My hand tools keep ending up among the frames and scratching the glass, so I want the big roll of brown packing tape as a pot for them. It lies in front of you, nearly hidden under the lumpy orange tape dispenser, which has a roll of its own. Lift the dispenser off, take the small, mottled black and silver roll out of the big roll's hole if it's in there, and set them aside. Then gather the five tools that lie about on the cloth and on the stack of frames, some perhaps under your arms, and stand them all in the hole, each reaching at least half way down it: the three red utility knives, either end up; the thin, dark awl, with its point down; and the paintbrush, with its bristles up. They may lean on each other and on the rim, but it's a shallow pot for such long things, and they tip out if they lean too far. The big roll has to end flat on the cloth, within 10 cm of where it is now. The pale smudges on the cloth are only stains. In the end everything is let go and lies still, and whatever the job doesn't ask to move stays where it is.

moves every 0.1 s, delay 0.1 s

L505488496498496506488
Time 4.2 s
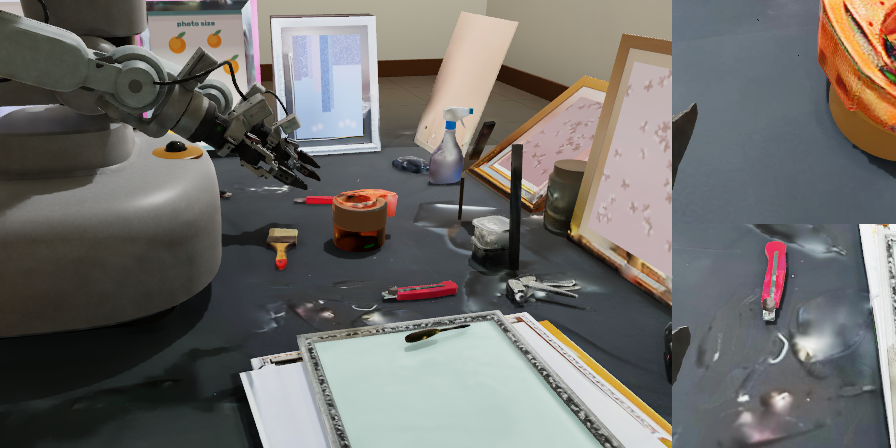C523 R490587500577560522531496405092e353510446 L492616608580560504507498400093e352538598

L509476492496491513488
L520463488496489512475
L520466489496489512481e531512505
L517478489495490513482e544505570
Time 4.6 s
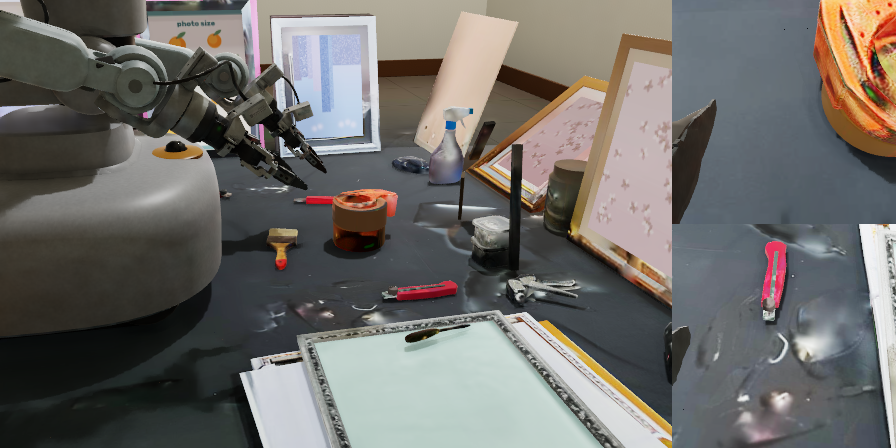C523 R490587500577560522531496405092e353510446 L495608605563577511524494403070e360540598

L517485489497492513490
L512499489497491516495e567497568
L511505488498492516500e565499539
L509506494499494512500e546500516
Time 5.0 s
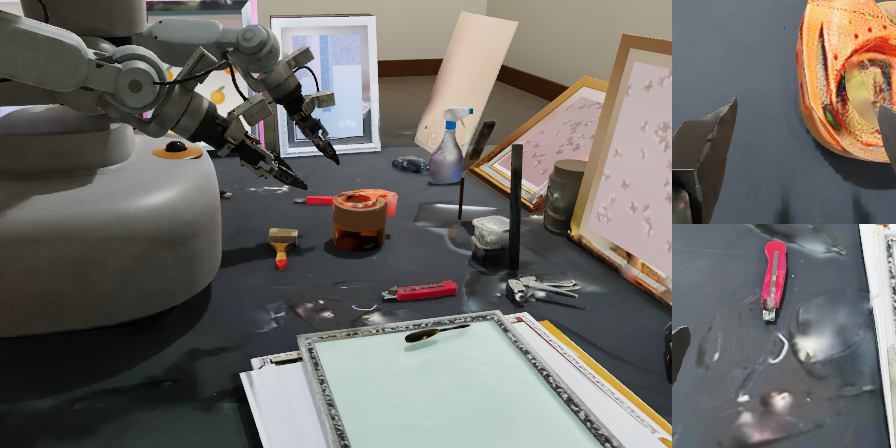C523 R490587500577560522531496405092e353510446 L501605601549586513536493407061e376541616

L507506496499496507500
L504508497499497506500
L504507496499497505500e520499504
L505506499499497504500e521497509
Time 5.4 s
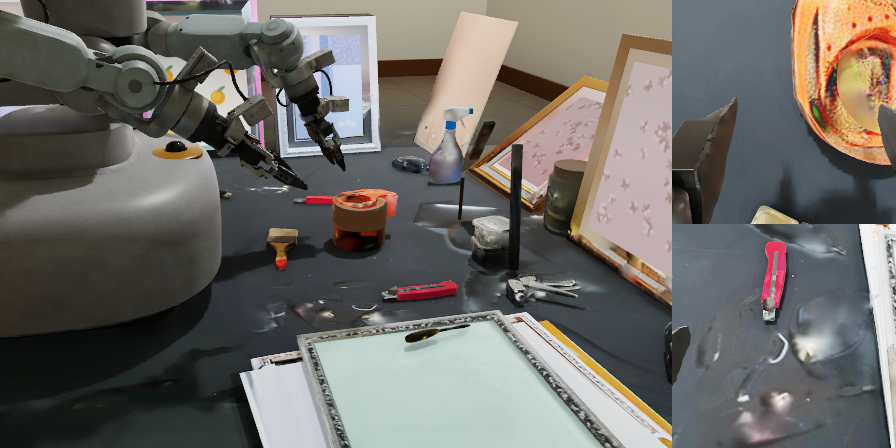C523 R490587500577560522531496405092e353510446 L504608599537592513543496410061e390542618

L504506499499497504500
L503506499500497505500
L503505497499498504500e518495508
L502502500e512494514
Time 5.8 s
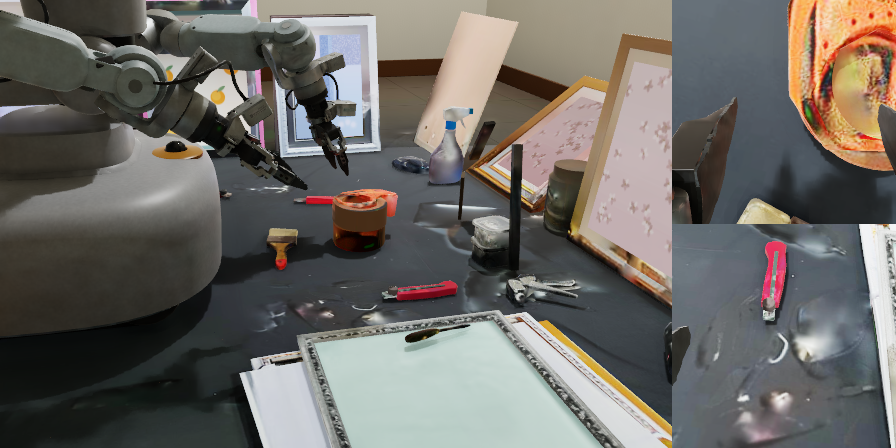C523 R490587500577560522531496405092e353510446 L505610597531594512546496411061e396541619

L501501505
hold
hold
hold
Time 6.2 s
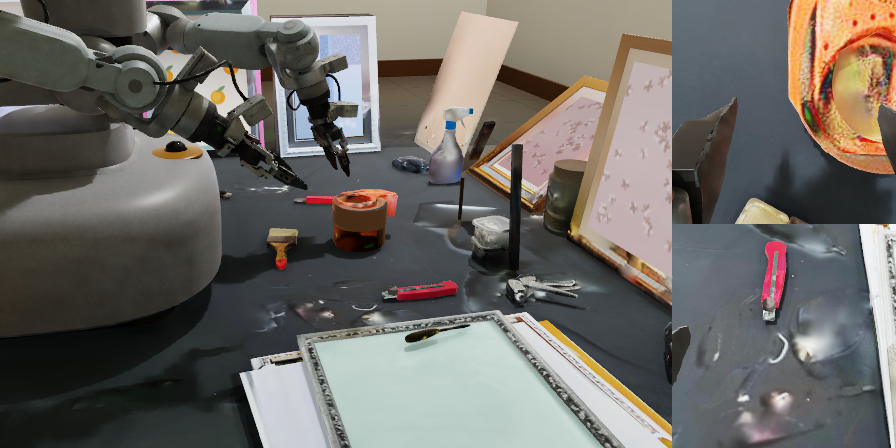C523 R490587500577560522531496405092e353510446 L506610598531594513546497411061e399540622

hold
L504513500
L508526500
L507531502e516493511
L506529503501501501500e518491515
L506523508
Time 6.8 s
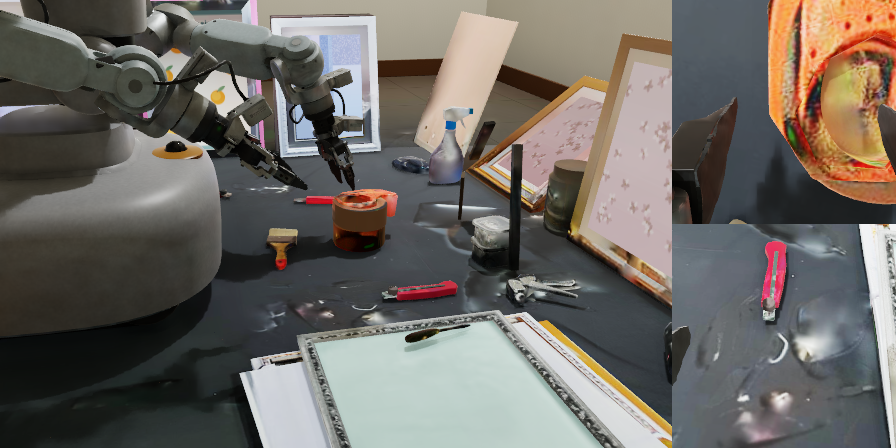C523 R490587500577560522531496405092e353510446 L509621598532594513546497411061e403539623

L503519506
L504516504
L505515502e513493508
L502510502500500500460e511493510
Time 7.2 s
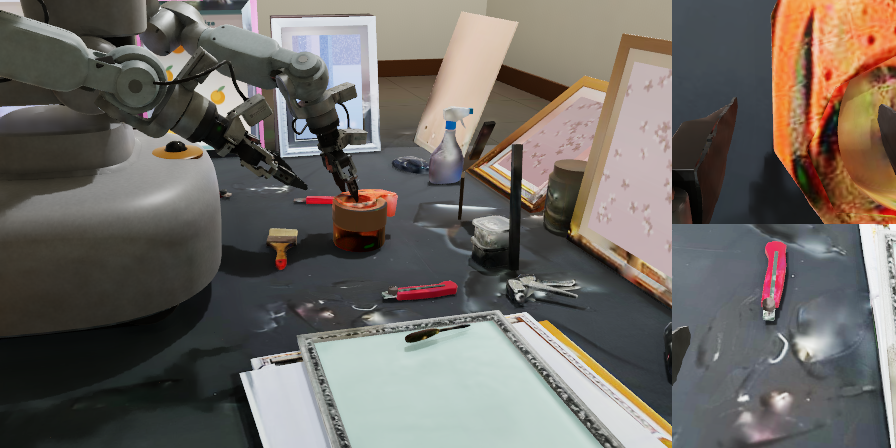C523 R490587500577560522531496405092e353510446 L511628598531594512546497411061e407538625

L500503505501500500460
L499501502500500500460
L500500501500500500467
L500500501500500500469
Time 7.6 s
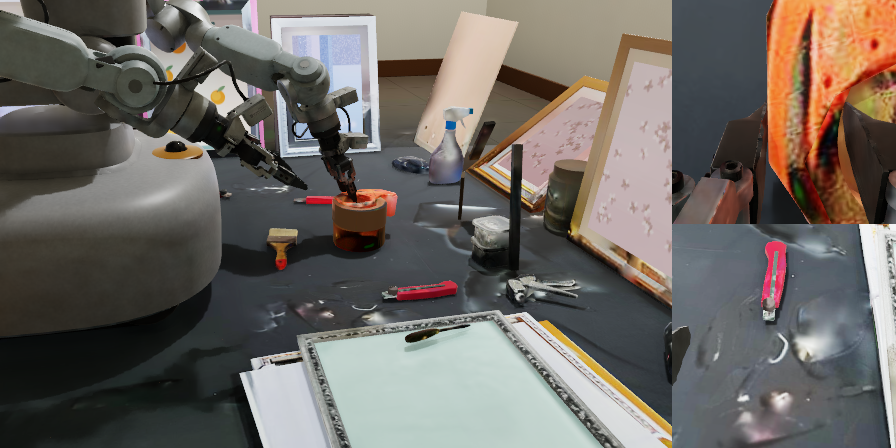C523 R490587500577560522531496405092e353510446 L511628599531594513545497411031e408536626

L500500501500500500469
L500500501500500500469
L500489501
L500478501
L503469499
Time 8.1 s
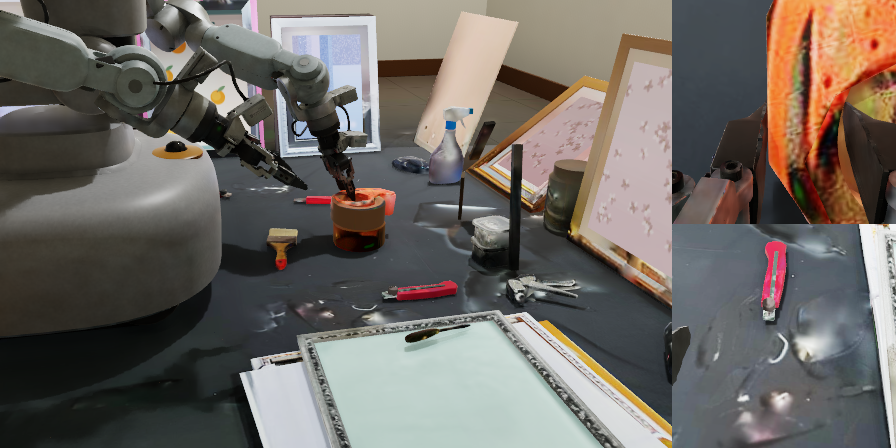C523 R490587500577560522531496405092e353510446 L510626600530594514546498411031e408536627

L503468496e504491515
L503480497e505492512
L505491499
L502498498
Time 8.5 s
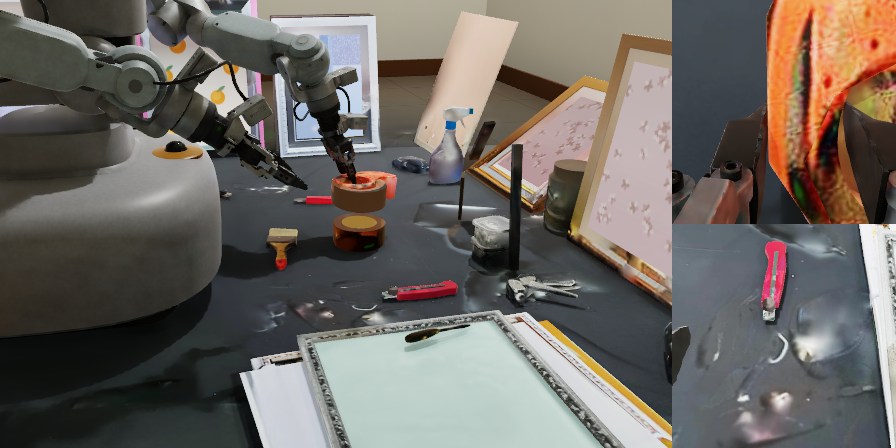C523 R490587500577560522531496405092e353510446 L511618600531594513546498411031e409534631

L501498498
L501498498
L501498498
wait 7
L507497514
L513495527
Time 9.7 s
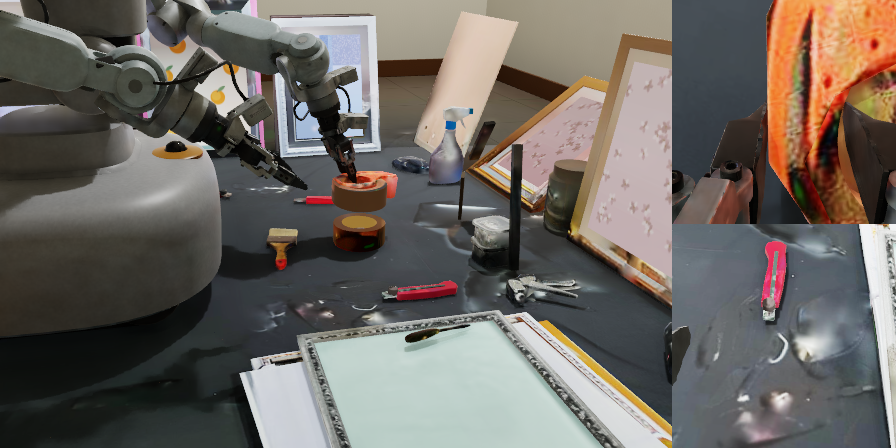C523 R490587500577560522531496405092e353510446 L511617600531594512545497411031e409533633

L518492539
L511495526e512483520
L510500524e514482520
L513504529
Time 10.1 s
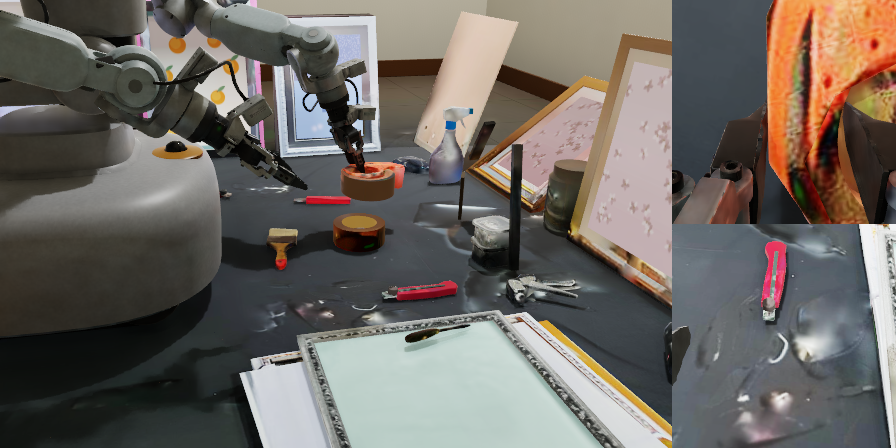C523 R490587500577560522531496405092e353510446 L517615610532594512545496411031e412528638

L515505539
L509504526
L509509524e513486510
L512514526e517485510
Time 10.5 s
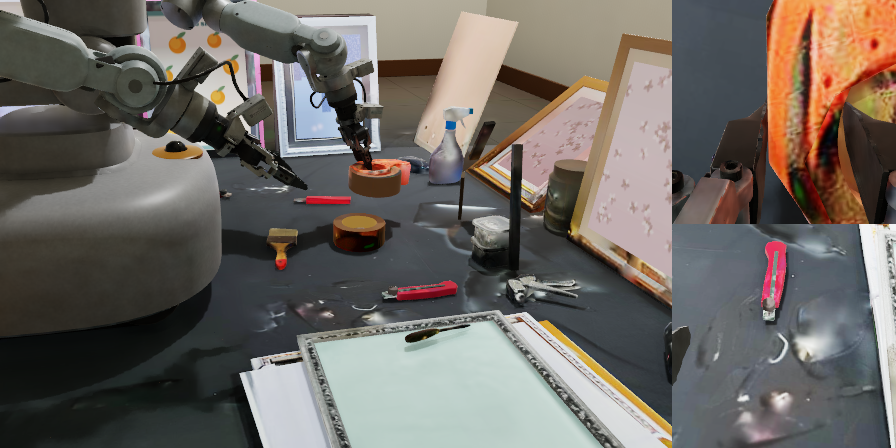C523 R490587500577560522531496405092e353510446 L522617620532594511545496411031e416524642

L514516539
L507512528
L506515522
L510520521e517492499
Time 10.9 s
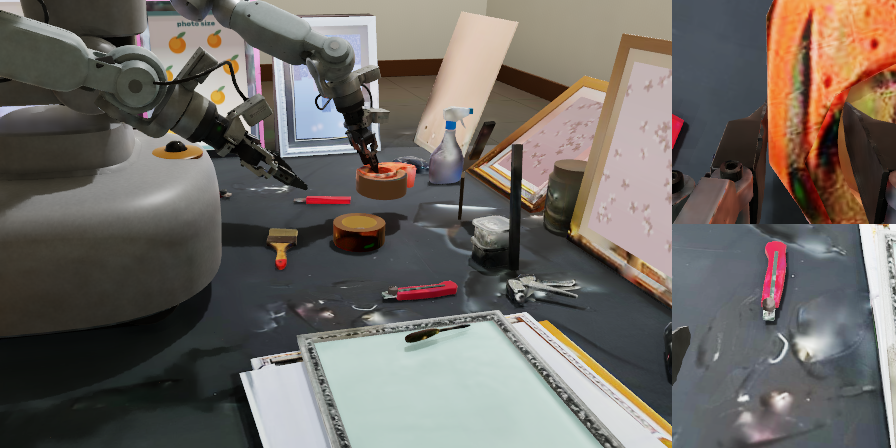C523 R490587500577560522531496405092e353510446 L526622630532594513545497411031e421521643

L510523529e521490498
L506515526
L503516518
L504517512
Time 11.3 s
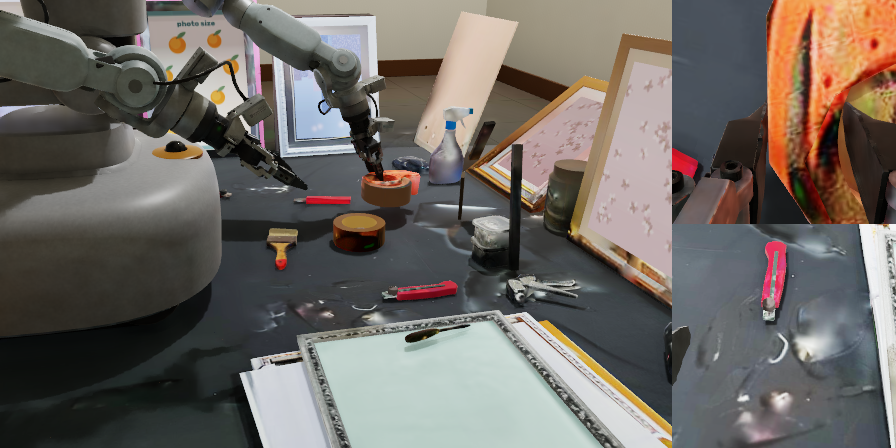C523 R490587500577560522531496405092e353510446 L530630638532594513545497411031e427519641

L503517512
L503514514
L503511512e512496495
L501507509e510495498
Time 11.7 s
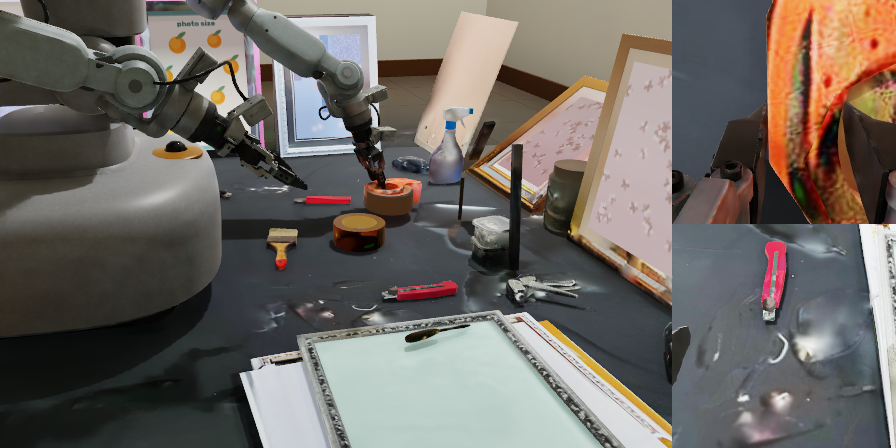C523 R490587500577560522531496405092e353510446 L531636640531594512545496411031e431519638

L501505507
L501507504
L501507502
L500507504
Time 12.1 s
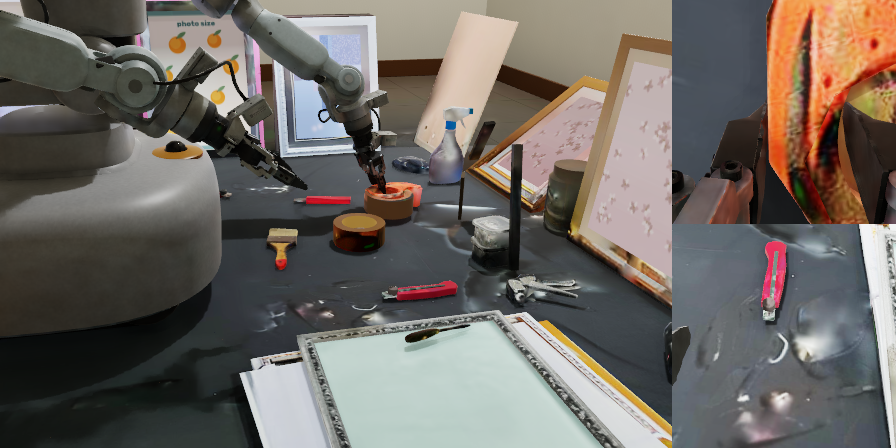C523 R490587500577560522531496405092e353510446 L531638641531594513545497411031e433519637

L500507504
L500504503
L498503503
L497502503
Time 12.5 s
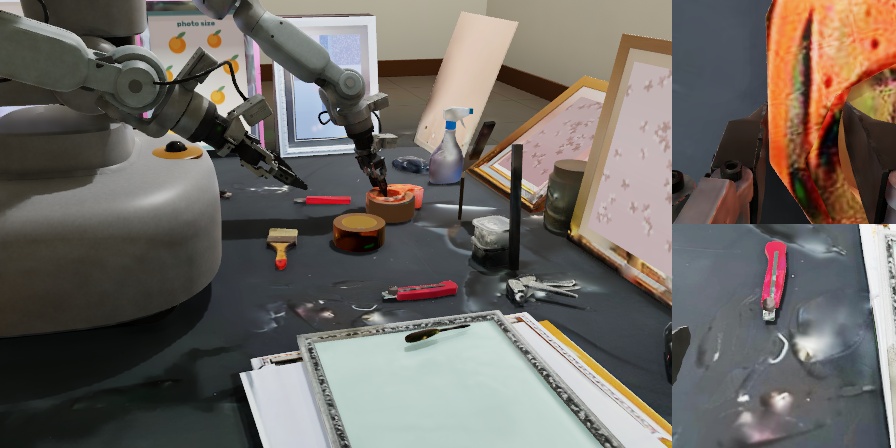C523 R490587500577560522531496405092e353510446 L532640641532594513545497411031e434519635

L496502503
L496503503
L496503503
L497502503
L497502503
L497502503
L496502503
L496502503
L497502503
L497502503
L497502503500500501524
L497502503500500501524
L497502503501500501522
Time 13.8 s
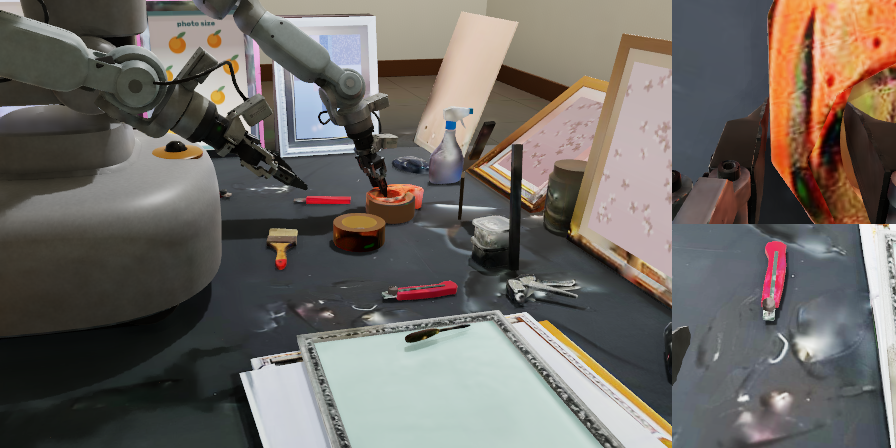C523 R490587500577560522531496405092e353510446 L531640642531594513545497411045e434519635

L500500499500500500509
hold
hold
hold
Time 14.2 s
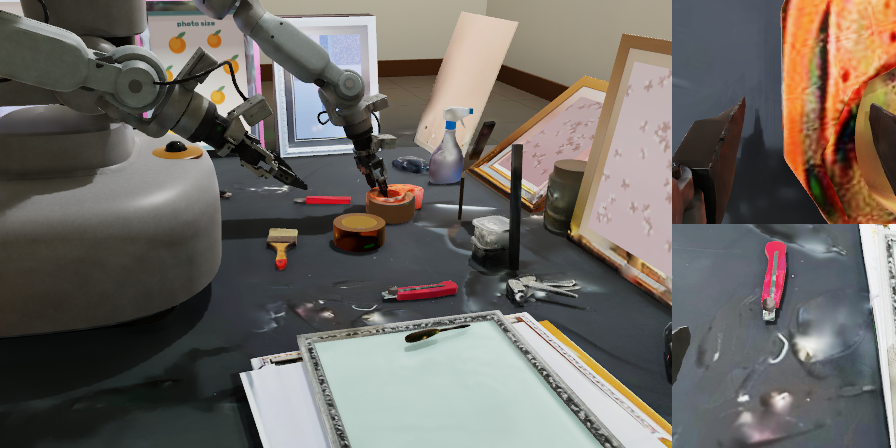C523 R490587500577560522531496405092e353510446 L531641642531594513545497411054e433519637

hold
L494481496
L488463494
L489466480500501501495
L491478464500501502495
L492487462499501503500
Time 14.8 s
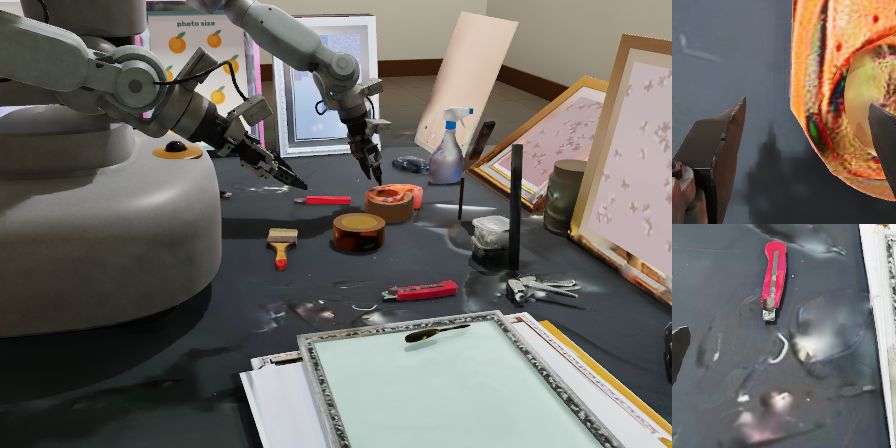C523 R490587500577560522531496405092e353510446 L526629636528595515546500411051e427517643

L492492468500500503484
L492496467500500504485e508501494
L491500460500500504489e510502490
L496499477
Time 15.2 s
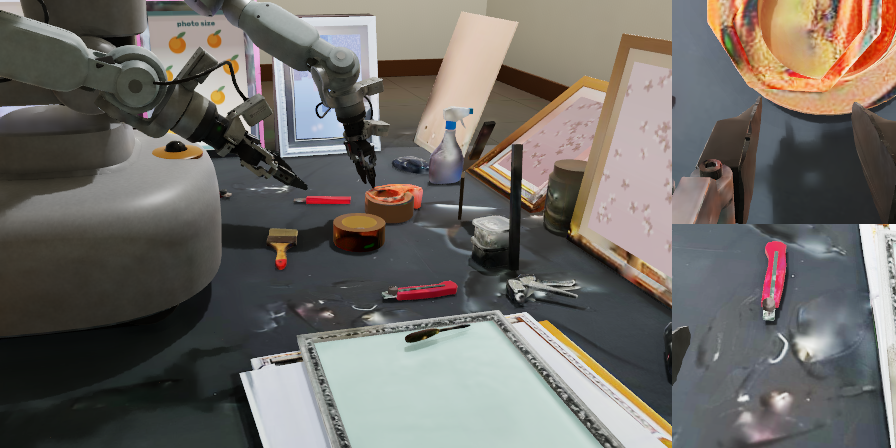C523 R490587500577560522531496405092e353510446 L522628623523596515547503412036e428519641

L496499476501500503492
L491499473501499505493
L492499461500500505494
L495499478
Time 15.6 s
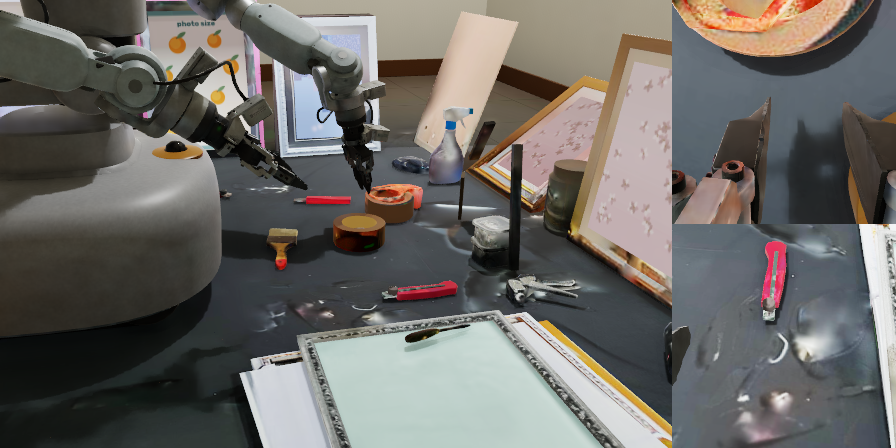C523 R490587500577560522531496405092e353510446 L519627612517597516547507412029e431520636

L495500478500499502500
L491500474501498504500e511501488
L491500463500500505500e514502483
L496499479501501503500
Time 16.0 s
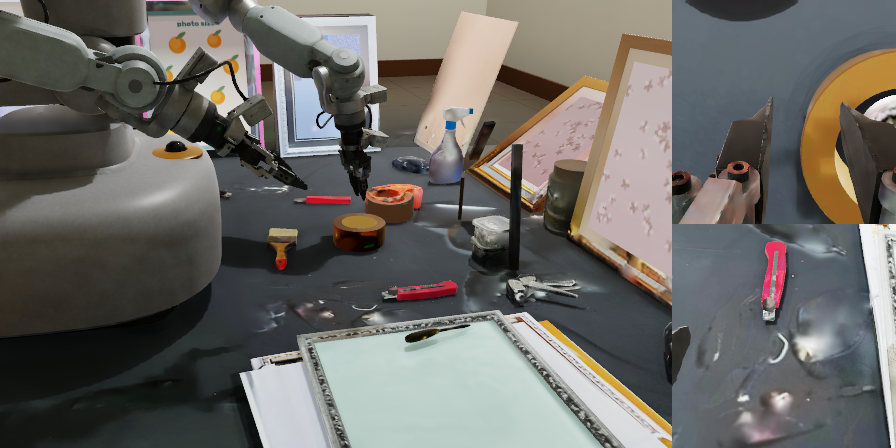C523 R490587500577560522531496405092e353510446 L516627600512598516547509412028e434522631

L496500486501499502500
L495500487502499502500
L496500482501500502500
L495501487
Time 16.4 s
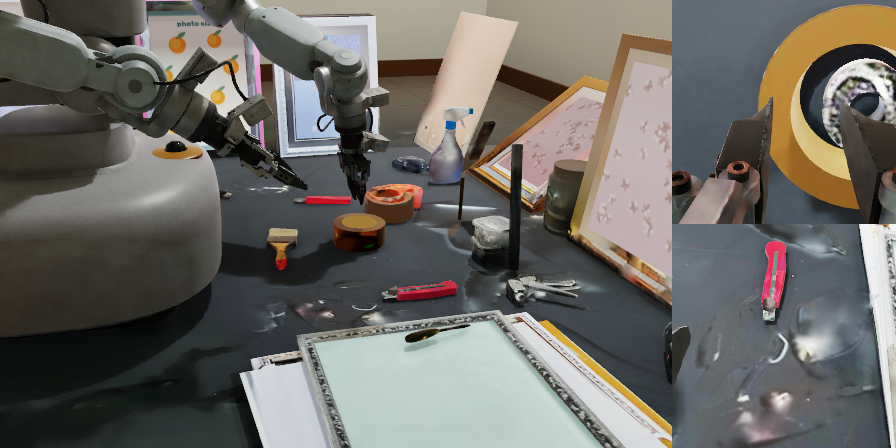C523 R490587500577560522531496405092e353510446 L515627594510598518548511413028e437523627

L495501492501499502500e508496497
L496501493e509494498
L501499495
L499500496501500501500
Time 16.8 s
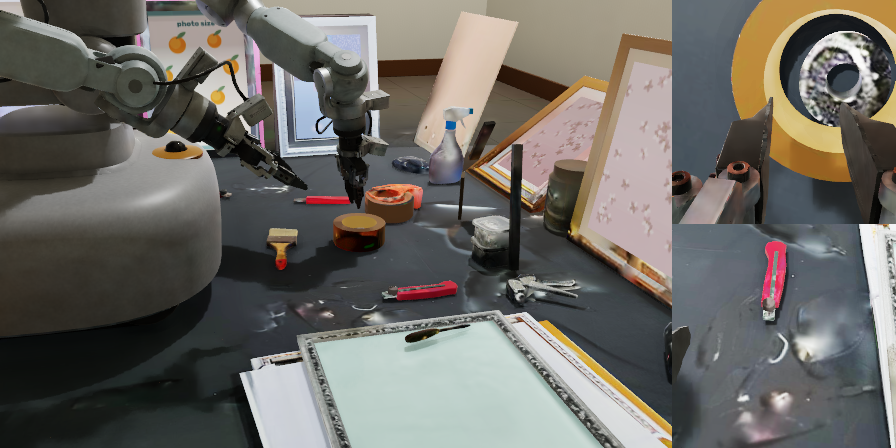C523 R490587500577560522531496405092e353510446 L514627589508598518548512413028e439522625

L498500495
L498500494500500501500
L499500498
Le506495500
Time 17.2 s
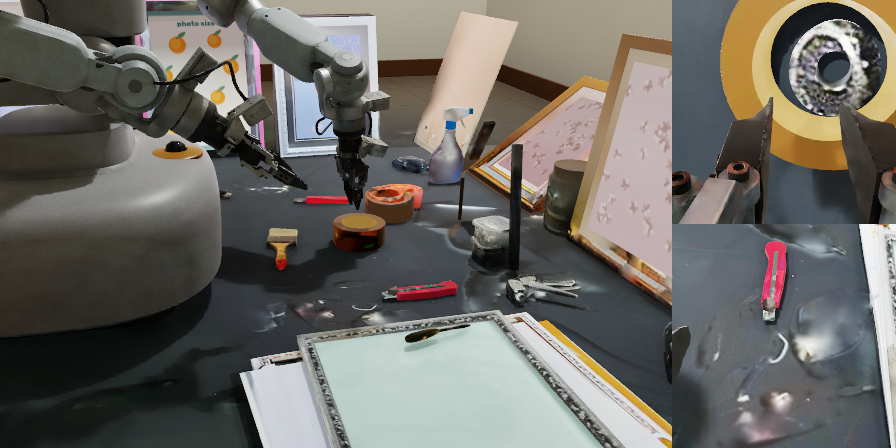C523 R490587500577560522531496405092e353510446 L513627587506598518548513413028e440522624

Le506495501
L502499504
L501500504
L501500503
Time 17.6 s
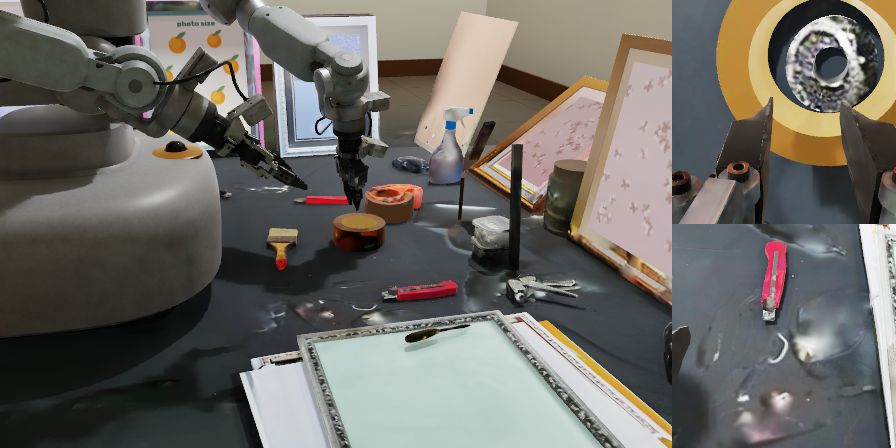C523 R490587500577560522531496405092e353510446 L513627587506598518548513413028e441521624

L501500502
hold
hold
hold
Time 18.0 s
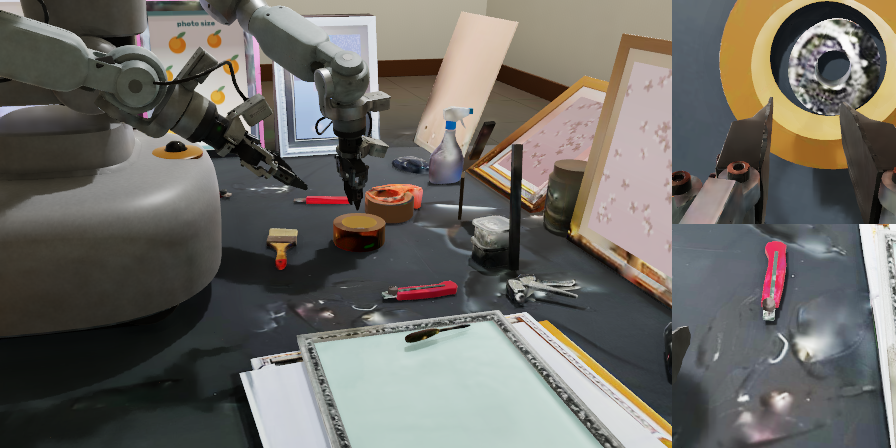C523 R490587500577560522531496405092e353510446 L513627587506598518548513413028e441522623

hold
L502513502
L503527505
L500528506
L497524506
L499519504
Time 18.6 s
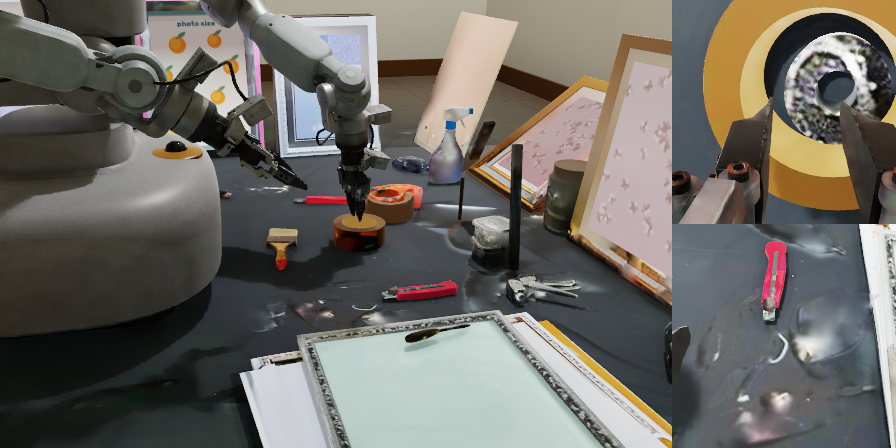C523 R490587500577560522531496405092e353510446 L515636589507598518548513413028e442523620

L498519503
L498518504
L498518504
L498511502501500501471
